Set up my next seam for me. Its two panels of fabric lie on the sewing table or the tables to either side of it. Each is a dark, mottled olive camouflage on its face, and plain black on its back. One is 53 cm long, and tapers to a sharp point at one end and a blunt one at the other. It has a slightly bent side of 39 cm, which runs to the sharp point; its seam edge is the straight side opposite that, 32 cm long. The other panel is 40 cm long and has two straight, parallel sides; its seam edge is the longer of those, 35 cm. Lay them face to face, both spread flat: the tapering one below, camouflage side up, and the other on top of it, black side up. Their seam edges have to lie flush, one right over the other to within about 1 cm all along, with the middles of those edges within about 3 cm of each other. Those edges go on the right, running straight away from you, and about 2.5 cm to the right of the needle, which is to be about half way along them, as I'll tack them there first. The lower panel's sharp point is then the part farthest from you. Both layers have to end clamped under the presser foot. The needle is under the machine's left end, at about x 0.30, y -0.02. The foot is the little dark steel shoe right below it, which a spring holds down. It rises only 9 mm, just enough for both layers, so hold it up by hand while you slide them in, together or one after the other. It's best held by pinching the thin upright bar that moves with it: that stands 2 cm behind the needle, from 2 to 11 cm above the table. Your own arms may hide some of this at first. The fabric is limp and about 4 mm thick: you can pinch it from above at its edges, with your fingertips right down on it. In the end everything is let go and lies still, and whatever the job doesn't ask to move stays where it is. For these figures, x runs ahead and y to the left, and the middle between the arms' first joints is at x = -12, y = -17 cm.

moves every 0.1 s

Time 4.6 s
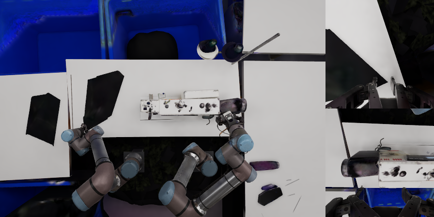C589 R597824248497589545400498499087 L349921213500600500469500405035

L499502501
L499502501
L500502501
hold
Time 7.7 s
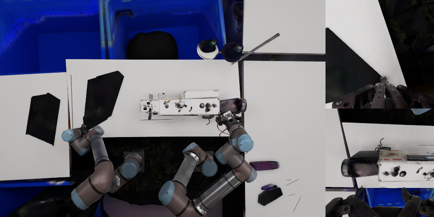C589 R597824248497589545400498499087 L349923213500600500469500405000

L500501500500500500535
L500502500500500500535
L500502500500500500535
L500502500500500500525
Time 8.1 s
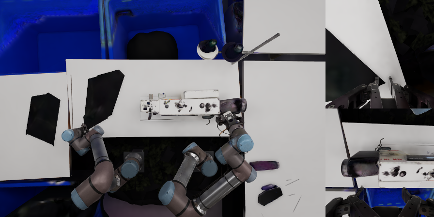C589 R597824248497589545400498499087 L349923213500600500469500405030

L500503500500500500510
L500502500
L500502500
hold
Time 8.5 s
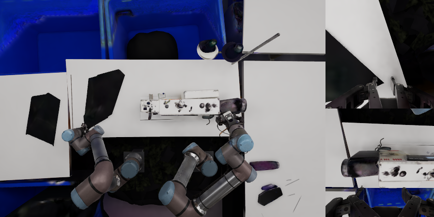C589 R597824248497589545400498499087 L349923213500600500469500405035

hold
hold
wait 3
L500499499500500500464
L500498499500500500464
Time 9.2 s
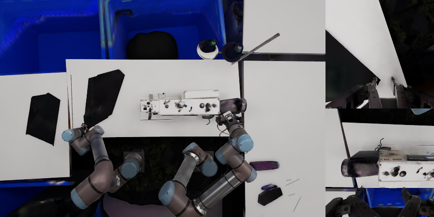C589 R597824248497589545400498499087 L349924213500600500469500405035

L500498499500500500464
L500498500
L500498500500500500474
L500498501500500500490
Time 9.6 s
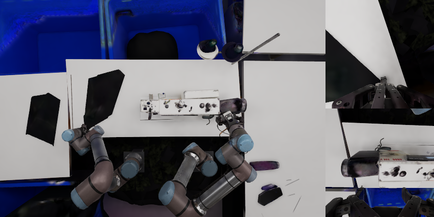C589 R597824248497589545400498499087 L349923213500600500469500405000

L500498501
hold
L499499501
L499501501
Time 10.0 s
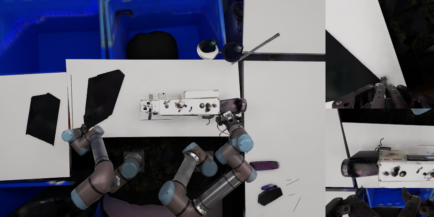C589 R597824248497589545400498499087 L349923213500600500469500405000

L500500500
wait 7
L501490501
L501480503
L508465514500501500535
L514453526500502500535
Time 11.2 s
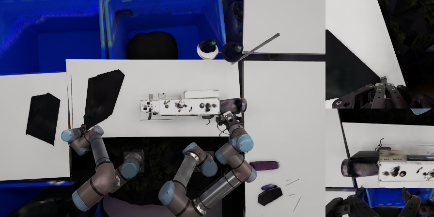C589 R597824248497589545400498499087 L350919214500600500469500405000

L527453546500504500535
L538457564500506500535
L547462577500508500525
L552466585500509500510
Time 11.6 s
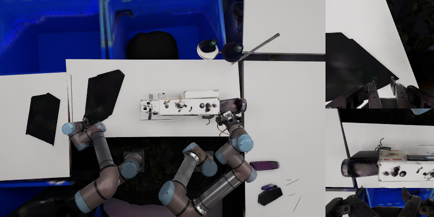C589 R597824248497589545400498499087 L357909228500600500465500407035

L555469589500509500500
L557471592500509500500
L558475593500509500500
L559479594500510500500
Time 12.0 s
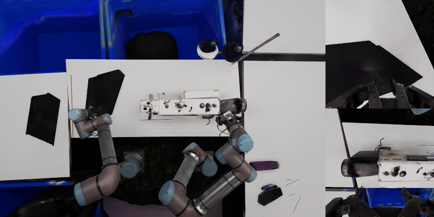C589 R597824248497589545400498499087 L370901250500600500457500410035

L560485594500510500500
L560489595500510500500
L561495595500510500500
L561499596500510500500
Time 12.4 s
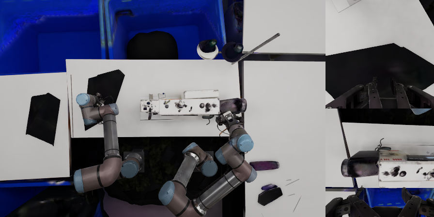C589 R597824248497589545400498499087 L383898273500600500450500413035

L560506595500510500500
L560510595500510500500
L560515595500510500500
L559518594500510500500
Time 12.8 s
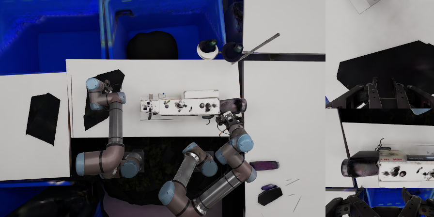C589 R597824248497589545400498499087 L397900296500600500443500418035

L559521593500510500500
L558522592500510500500
L552530582500509500500
L545539571499507500500
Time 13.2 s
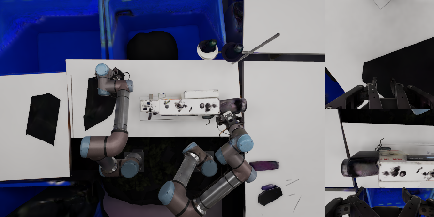C589 R597824248497589545400498499087 L410905319500600500436500423035

L533545552499505500500
L524549537
L515543523
L510536515
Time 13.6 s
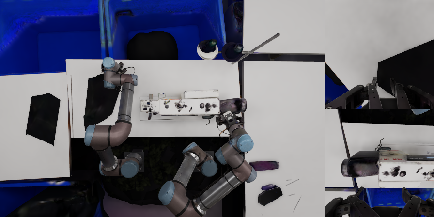C589 R597824248497589545400498499087 L416915329500600500434500425035

L506524509
L503515505
L502508503
L501504502
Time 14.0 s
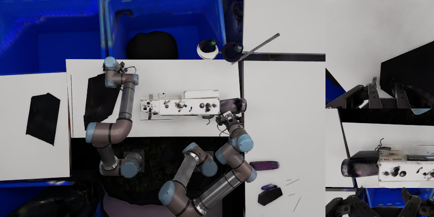C589 R597824248497589545400498499087 L417920330500600499434499425035

L501503502
L500502501
hold
hold
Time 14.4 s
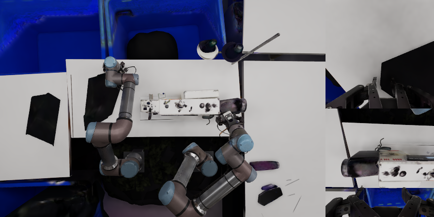C589 R597824248497589545400498499087 L417921331500600500434499425035

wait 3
L500500501
L500500502
L501501503
L501502503
L501503503
L501503503
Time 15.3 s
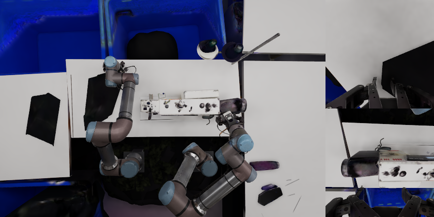C589 R597824248497589545400498499087 L417921332500600500434500425035

L501503502
L501503501
L501503500
L501503500
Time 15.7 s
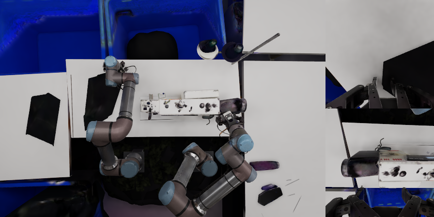C589 R597824248497589545400498499087 L417922332500600500434499425035

L500503500
L500503500
L500503500
L500503500
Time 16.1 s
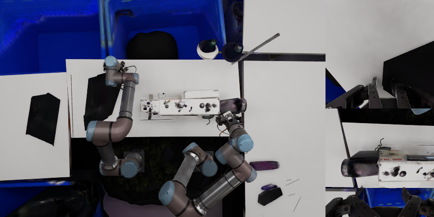C589 R597824248497589545400498499087 L417923332500600500434500425035

L500503500
L500503500
L500503499
L500503499
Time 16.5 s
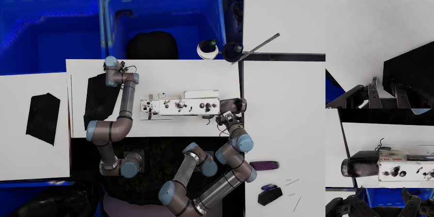C589 R597824248497589545400498499087 L417923332500600500434500425035

L500502499
L500502499
L500500499500500500465
L500499498500500500465
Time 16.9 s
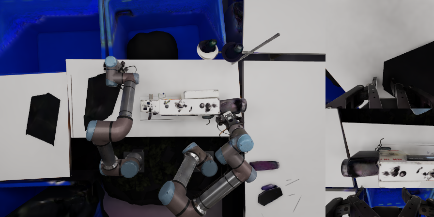C589 R597824248497589545400498499087 L417924333500600500434500425035

L500498498500500500465
L500498498
L500495497500500500473
L500496497499500500483
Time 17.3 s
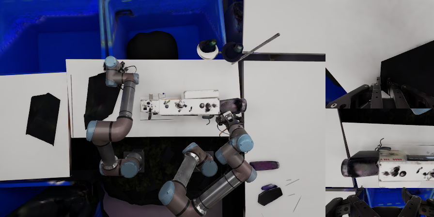C589 R597824248497589545400498499087 L417923333500600500434500425017

L500496497499500500483
L500496498499500500483
L500496499
L500496499
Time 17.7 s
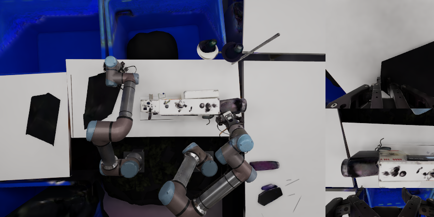C589 R597824248497589545400498499087 L417923332500600499434499425017

L500500500
hold
hold
hold
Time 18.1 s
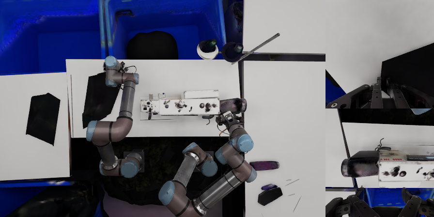C589 R597824248497589545400498499087 L417923332500600499434499425016

hold
hold
hold
hold
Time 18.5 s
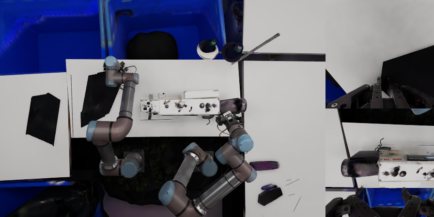C589 R597824248497589545400498499087 L417923332500600499434499425015

hold
hold
hold
hold
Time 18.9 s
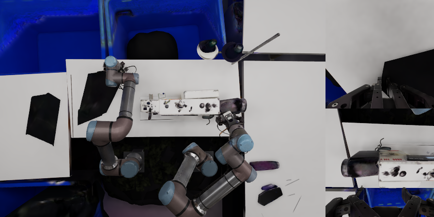C589 R597824248497589545400498499087 L417923332500600500434500425014

hold
hold
hold
hold
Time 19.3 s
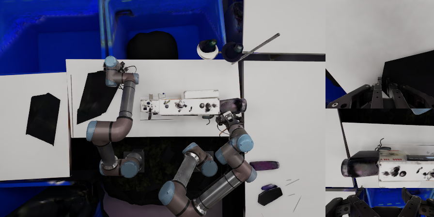C589 R597824248497589545400498499087 L417923332500600499434499425013

hold
hold
hold
hold
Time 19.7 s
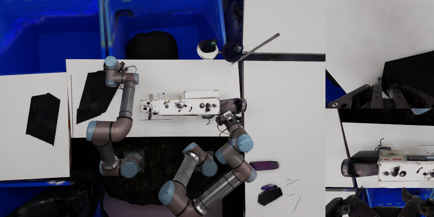C589 R597824248497589545400498499087 L417923332500600499434499425013

hold
hold
hold
hold
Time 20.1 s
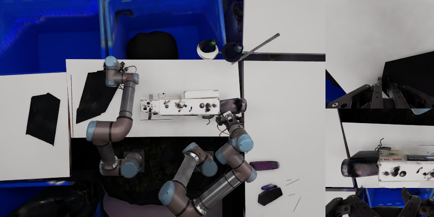C589 R597824248497589545400498499087 L417923332500600499434499425013

hold
hold
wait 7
L500498500500496500490
L500497500500492500490
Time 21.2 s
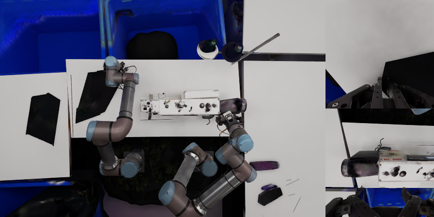C589 R597824248497589545400498499087 L417923332500600499434499425013

L500495500500486500490
L500492500500480500490
L498479498501481500490
L496465496501483500490
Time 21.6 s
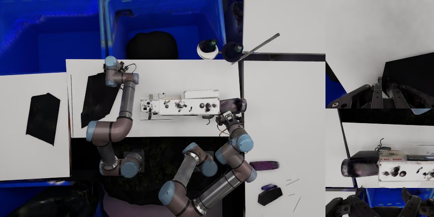C589 R597824248497589545400498499087 L417923332500600499443499418013

L494453494501487500490
L492447492501491500490
L492448493501494500490
L493452493501495500490
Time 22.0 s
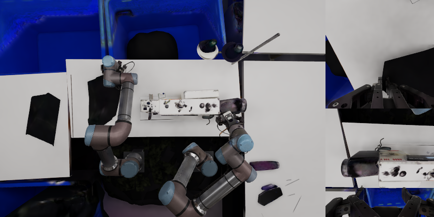C589 R597824248497589545400498499087 L416911330500600499453499412011

L494461495501497500490
L495468496
L497478498
L498485499
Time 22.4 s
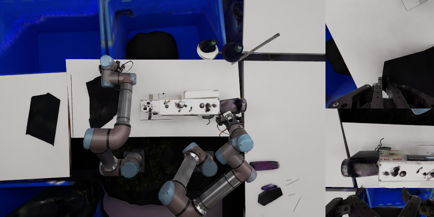C589 R597824248497589545400498499087 L415904328500600499454499411011

L499490500
L499493501
L499495501
L499497501
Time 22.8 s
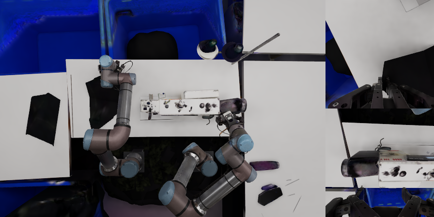C589 R597824248497589545400498499087 L414902328500600500454500411011

hold
hold
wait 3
L509493500501502499490
L518486501503504499490
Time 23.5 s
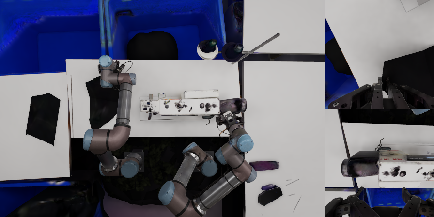C589 R597824248497589545400498499087 L415901328500600500454500411011

L534470500507509498490
L549456500510514497490
L561445498512518496490
L568437497513520495490
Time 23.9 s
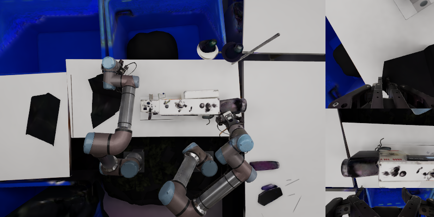C589 R597824248497589545400498499087 L423894329502600506448506415011

L572433495514522494490
L574431494514522493490
L575429493514522493490
L575428492514522492490
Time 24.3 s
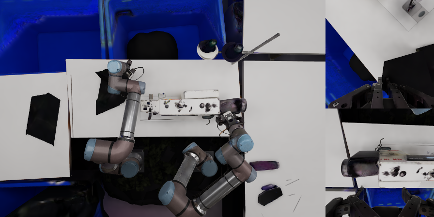C589 R597824248497589545400498499087 L442875328510598518433520429011

L574428491513522492490
L573428491512522492490
L571428490511521491490
L570428490511521491490
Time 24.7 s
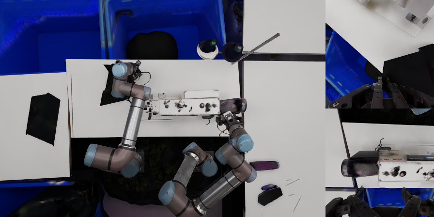C589 R597824248497589545400498499087 L459858327520595526423531445011

L568428490510520491490
L567428490509520491490
L564429490508519491490
L562429489507519491490
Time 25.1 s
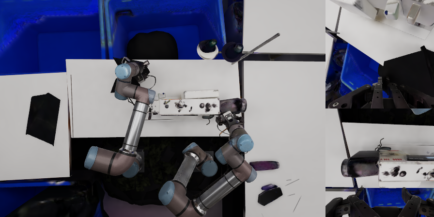C589 R597824248497589545400498499087 L475841326531590529418541461011

L558431489507518492490
L555432488506518492490
L549433488506517492490
L544434487505517491490
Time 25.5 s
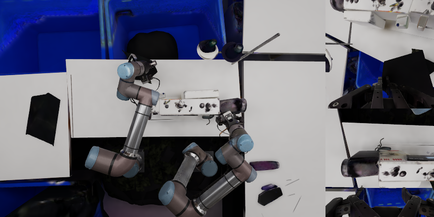C589 R597824248497589545400498499087 L489824324542586529416549476011

L532438485505516491490
L521441484504516492490
L504453482504513493490
L490462481503511494490
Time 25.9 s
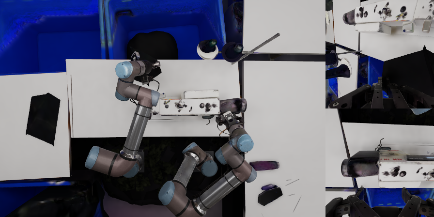C589 R597824248497589545400498499087 L495812321550582526417554487011

L477475481502508496490
L470484482501505497490
L464493482501503498490
L460501481
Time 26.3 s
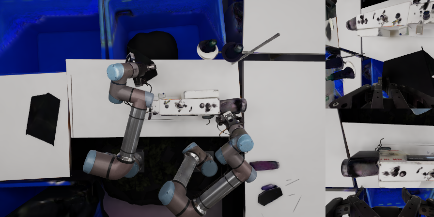C589 R597824248497589545400498499087 L489806316554580525418557493011

L456508480
L452513478
L447520476
L443525475499499501490
